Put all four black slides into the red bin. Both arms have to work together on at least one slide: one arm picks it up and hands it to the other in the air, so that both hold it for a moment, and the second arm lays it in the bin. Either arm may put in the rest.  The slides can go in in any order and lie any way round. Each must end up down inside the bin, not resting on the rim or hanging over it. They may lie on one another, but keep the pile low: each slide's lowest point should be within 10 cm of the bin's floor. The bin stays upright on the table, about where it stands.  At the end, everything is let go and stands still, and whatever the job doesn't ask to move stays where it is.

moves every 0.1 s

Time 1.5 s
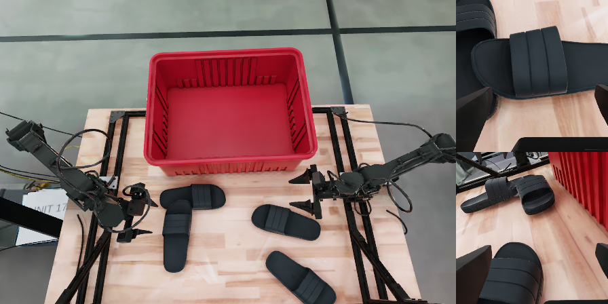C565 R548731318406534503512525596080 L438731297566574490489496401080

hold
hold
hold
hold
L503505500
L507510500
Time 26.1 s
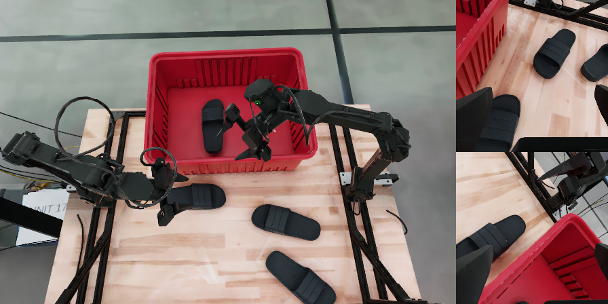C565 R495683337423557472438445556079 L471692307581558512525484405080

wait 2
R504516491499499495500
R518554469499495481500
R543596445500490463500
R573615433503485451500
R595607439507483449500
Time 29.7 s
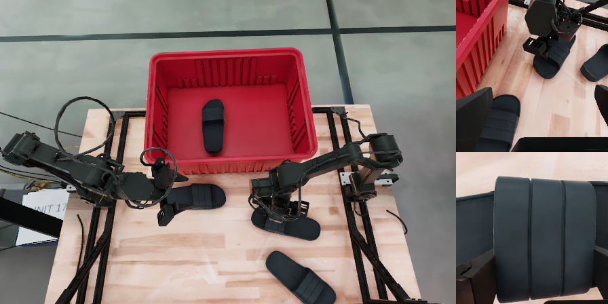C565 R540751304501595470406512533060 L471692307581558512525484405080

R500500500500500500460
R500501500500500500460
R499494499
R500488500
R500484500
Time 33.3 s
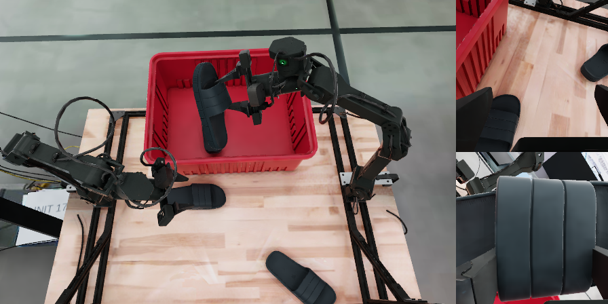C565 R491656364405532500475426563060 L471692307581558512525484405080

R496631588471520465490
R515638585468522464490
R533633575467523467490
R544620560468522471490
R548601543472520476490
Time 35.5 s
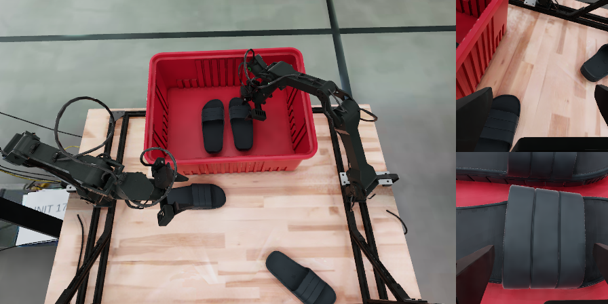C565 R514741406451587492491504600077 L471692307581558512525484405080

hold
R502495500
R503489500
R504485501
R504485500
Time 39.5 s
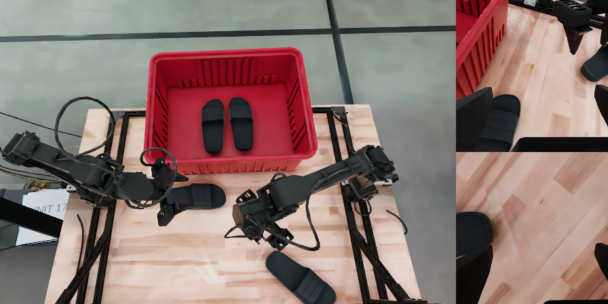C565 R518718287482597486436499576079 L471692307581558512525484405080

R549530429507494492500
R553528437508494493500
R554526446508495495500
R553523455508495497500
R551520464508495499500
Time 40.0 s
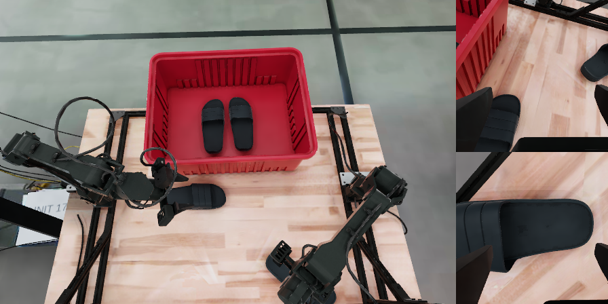C565 R545731257493600499428496569079 L471692307581558512525484405080

R545517473507495500500
R537513480505497500500
R527510487504498500500
R515505493503499500500
R506503498
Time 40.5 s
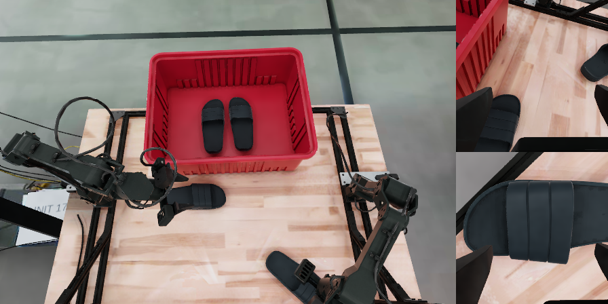C565 R562737248492599507424489564079 L471692307581558512525484405080

hold
hold
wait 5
R499505499
R499511498
R498515499499501501500
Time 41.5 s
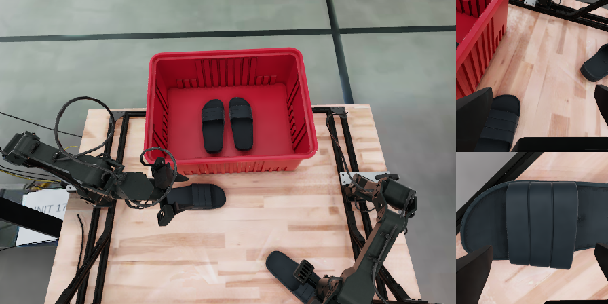C565 R562739248492599508424489564079 L471692307581558512525484405080

R498515500
R499510500
R499508500
R498510500500501500500
R499512499
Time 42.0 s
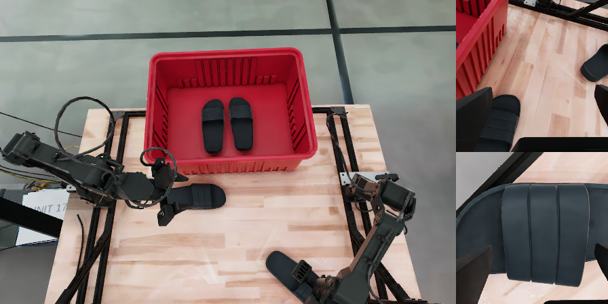C565 R561745248492599507425489565079 L471692307581558512525484405080

R499510499
R499509499
R498507500499501500500
R499506500
R499505500
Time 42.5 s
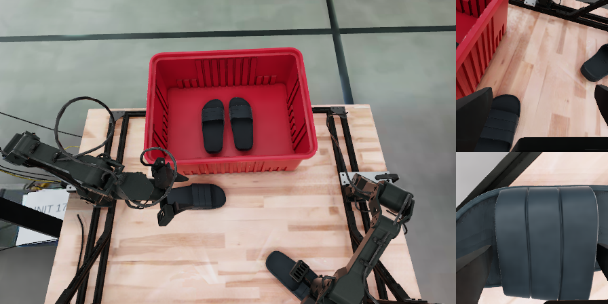C565 R561749248492599507426489566079 L471692307581558512525484405080

R499504499
R500503500500500500460
R500501500500500500460
R501501501500500500460
R500500500500500500460
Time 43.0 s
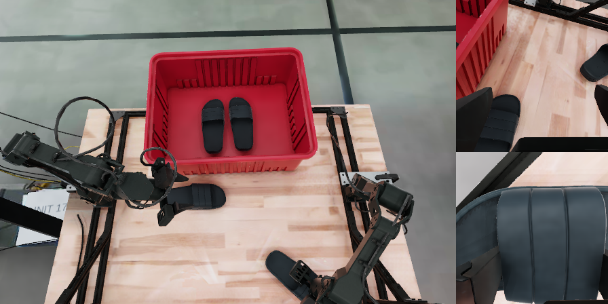C565 R561750248492599506426490566060 L471692307581558512525484405080

R500500500500500500460
R500500500500500500460
R500495500
R500489500
R499484499
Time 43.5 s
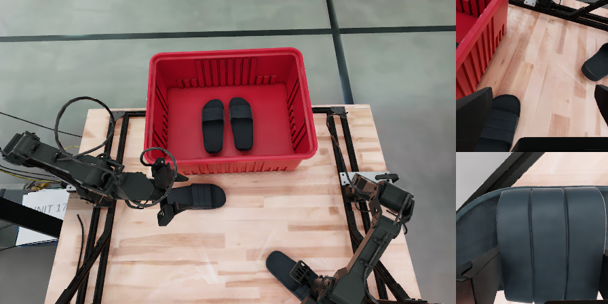C565 R561749248492599506426490566060 L471692307581558512525484405080

R499487500
R500494500
R500498500
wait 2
R497497501
R486490506498502502490
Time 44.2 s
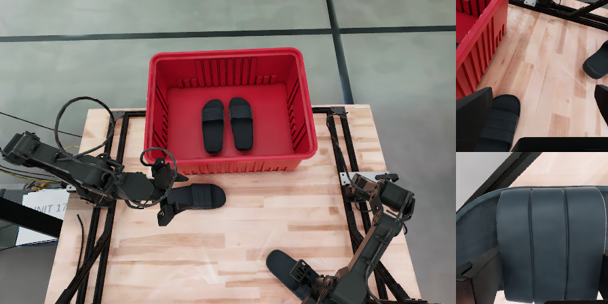C565 R560745248492599506426490567060 L471692307581558512525484405080

R471481512495504504490
R456470520493505506490
R446461531492506509490
R440453544491508512490
R438447557492509515490
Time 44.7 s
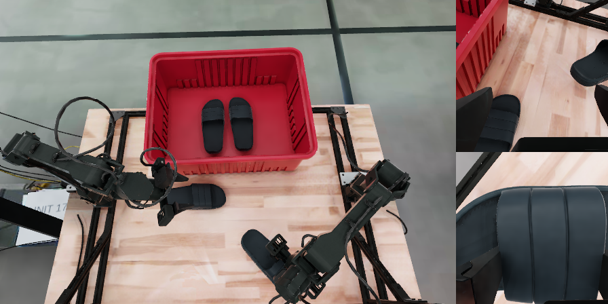C565 R535728263478598495436489576060 L471692307581558512525484405080

R440441570494510517490
R448436583496511518490
R459433592499513520490
R473433598502513520490
R488433598505513520490
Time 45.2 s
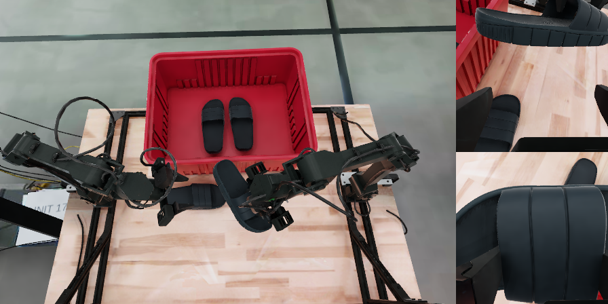C565 R514699301451587498456477587060 L471692307581558512525484405080

R501436597508513519490
R514440589510513517490
R522446578510513514490
R526453564510511512490
R526462550510510509490
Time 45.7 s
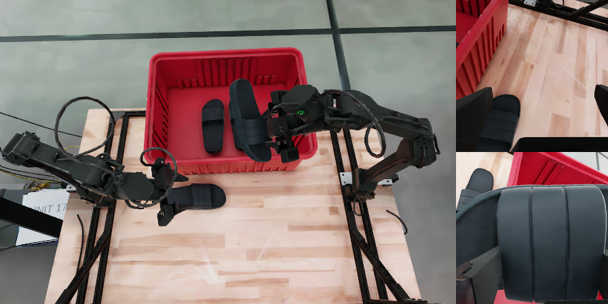C565 R519671344431569522484456588060 L471692307581558512525484405080

R522472535508507506490
R514483520505504504490
R506493508
R501498501
hold
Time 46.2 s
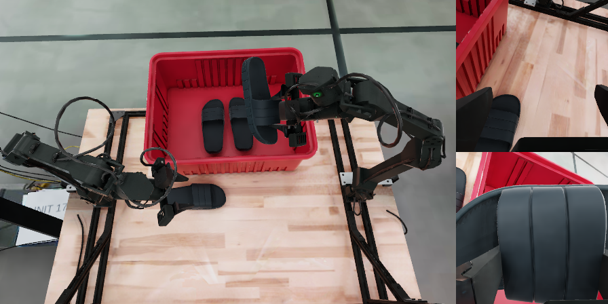C565 R525663354429562532493448585060 L471692307581558512525484405080

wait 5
R496516509499502496490
R490558534495507485490
R494610562490513472490
R513647575483517464490
R516595546488511478490
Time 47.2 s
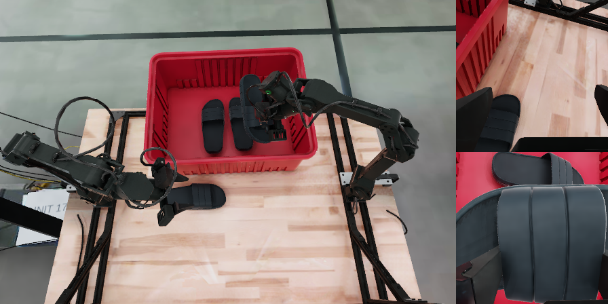C565 R526706376463588530492465593060 L471692307581558512525484405080

R531589536486510481490
R543594531484511480490
R546586525485511481490
R521536507493504492490
R503505501
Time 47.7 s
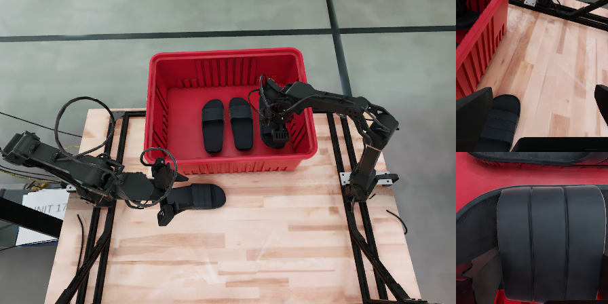C565 R541737387488598516499484599060 L471692307581558512525484405080

hold
hold
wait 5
R500505500
R500510501
R500512501
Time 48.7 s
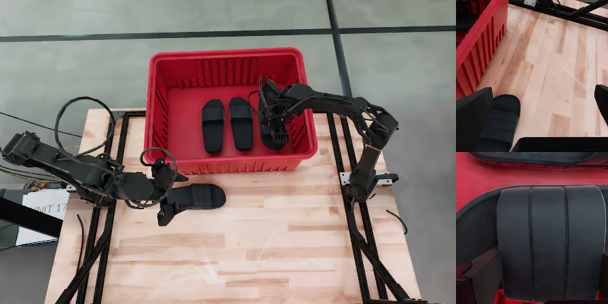C565 R541739387487598516499484599060 L471692307581558512525484405080

R500510500
R500507500
R500505500
R500503500500500500521
R501502500500500500521
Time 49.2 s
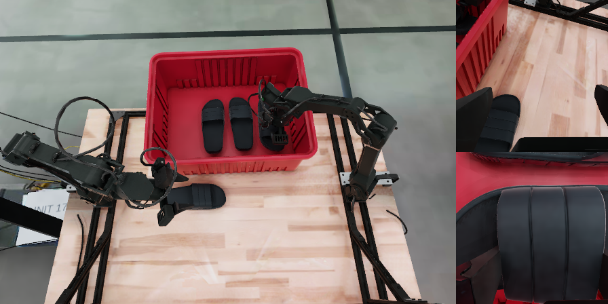C565 R541742387487598516499484599068 L471692307581558512525484405080

R500502500500500500518
hold
R500495499
R501488499
R501485498
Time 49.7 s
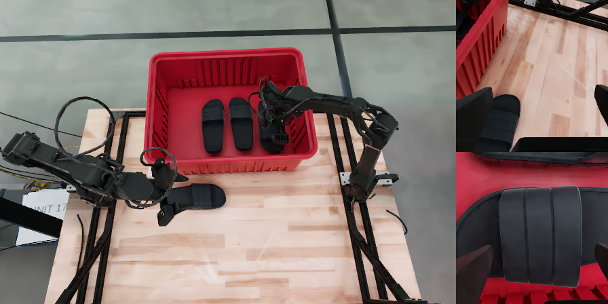C565 R541739386487598516499484599079 L471692307581558512525484405080

R501485499
R501486498
R501487500
R501493499
R500498500
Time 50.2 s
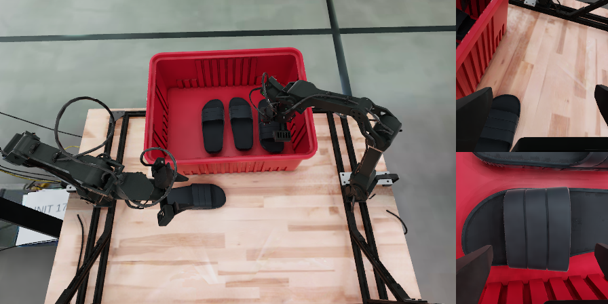C565 R542734386487598516499484599079 L471692307581558512525484405080

hold
hold
R498471503507499502500
R501406503522498506500
R515354495533499510500
R525372488528500510500
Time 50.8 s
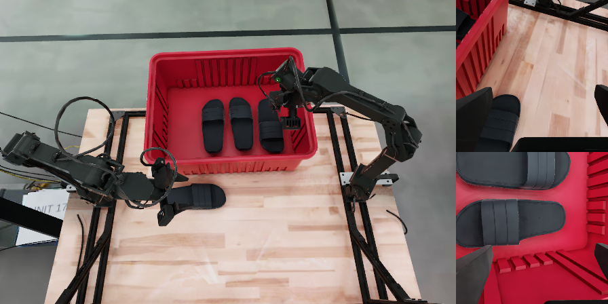C565 R544696385477587544500455589079 L471692307581558512525484405080

R517441491513500505500
R504489498
R499503500
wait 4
L500501500501501501500
L501503500503502502500
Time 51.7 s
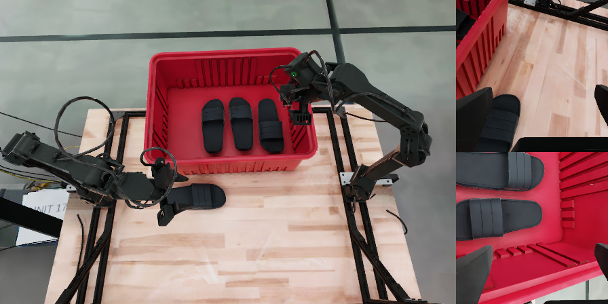C565 R547687384475583549501449586079 L471692307580558511525485404080

L502505500506504504500
L504509501509506507500
L505512502511507509500
L505515502513509511500
L506517503515511513500
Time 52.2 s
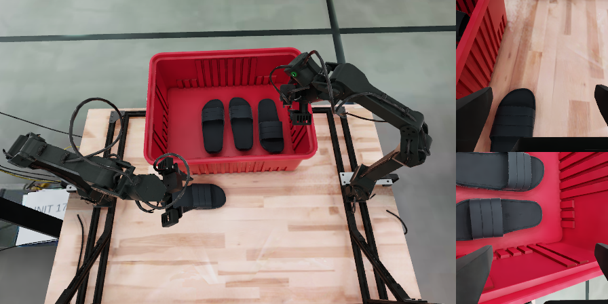C565 R547687384475583549501449586079 L473697308573567513514505401080

L506518504517513514500
L506519504517515516500
L505522505517517517500
L505523506517518518500
L504524505516520519500
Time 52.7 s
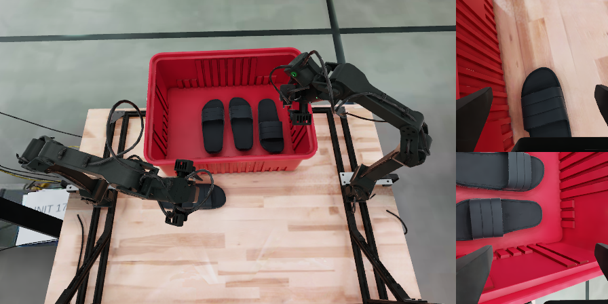C565 R547687384475583549501449586079 L476708311555582517480532407080

L504524506515521520500
L502525508514522521500
L501524508512523521500
L500524507510523521500
L499525507508523521500
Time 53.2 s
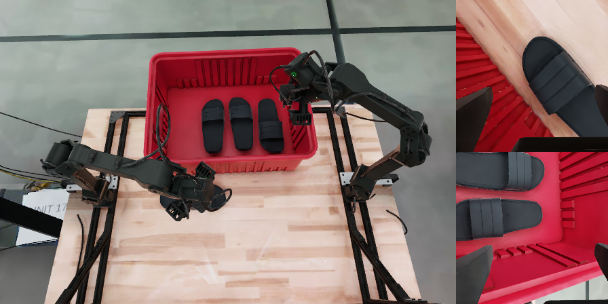C565 R547687384475583549501449586079 L477720314530594518435533431080

L499523507506523520500
L497522507504522520500
L497520507503521518500
L496519506501520517500
L496517505500519516500
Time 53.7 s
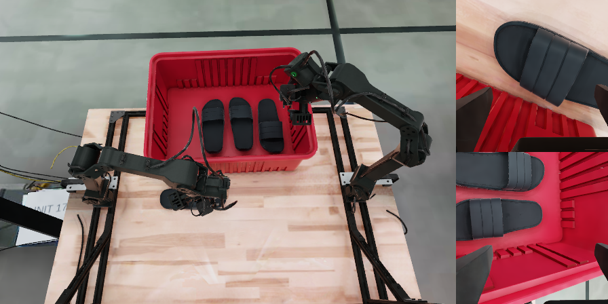C565 R547687384475583549501449586079 L475730318505599516408511462080

L496515505499517514500
L496513505498514512500
L497511504498512510500
L497509502498510509500
L498507502499507506500
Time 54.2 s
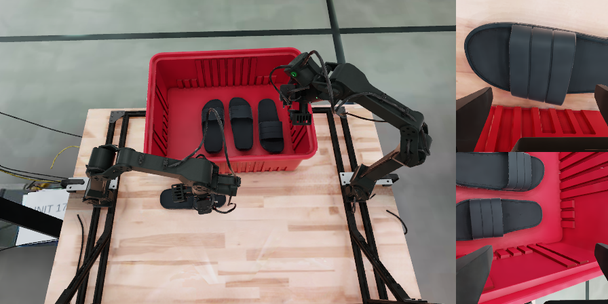C565 R547687384475583549501449586079 L474736320490599513402492483080

L499504501499504503500
hold
hold
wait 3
L501505501499501501500
L501511502
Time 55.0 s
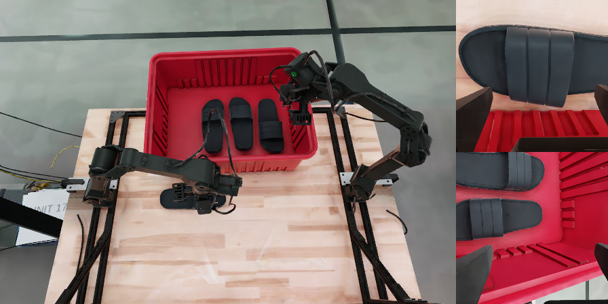C565 R547687384475583549501449586079 L474738320488598512402489486080

L501514503498501501500
L501511502
L500511501
L498512501
L497513501
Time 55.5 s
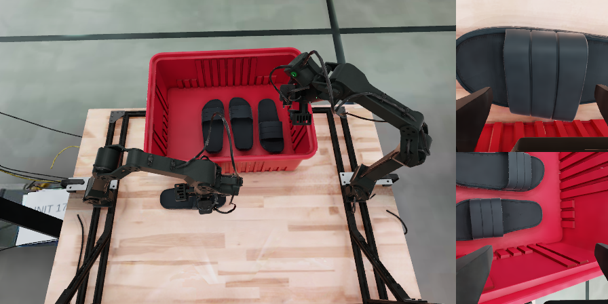C565 R547687384475583549501449586079 L474744321487599511401489487080

L498512501
L498511501
L499509501
L499508501
L499508501
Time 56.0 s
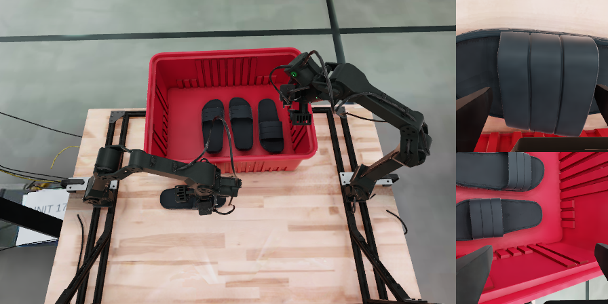C565 R547687384475583549501449586079 L473748322487599511402489487080

L498506501
L499504501
L500504501
L500503500500500500460
L499501500500500500460
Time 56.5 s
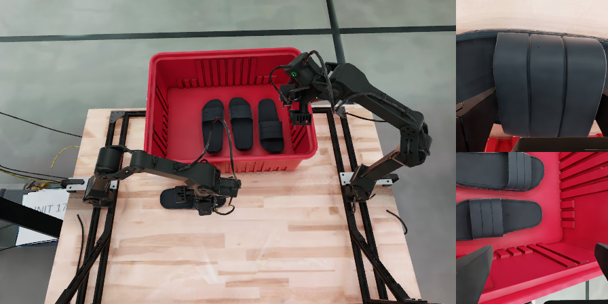C565 R547687384475583549501449586079 L473750322487599511402489487064

L500501500500500500460
L500501500500500500460
L500500501501500500460
L499501500500500500460
L499495501
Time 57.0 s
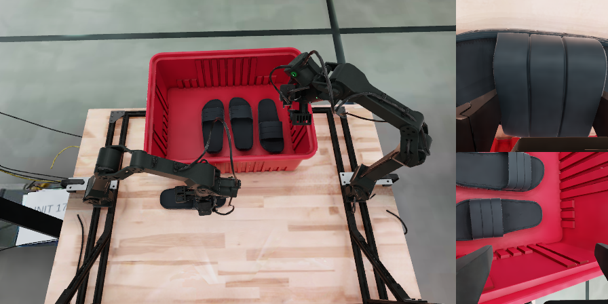C565 R547687384475583549501449586079 L473751322487599511401489487060

L499488500
L499485500
L500488500
L500495500
hold
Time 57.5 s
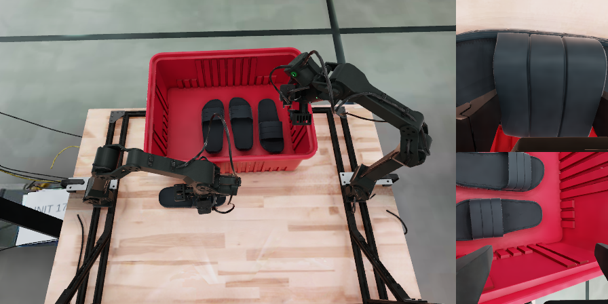C565 R547687384475583549501449586079 L473746322487599511402489487060

hold
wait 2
L511490499499500494490
L538461496496499479490
L568414492492499458490
L581359490490500440490
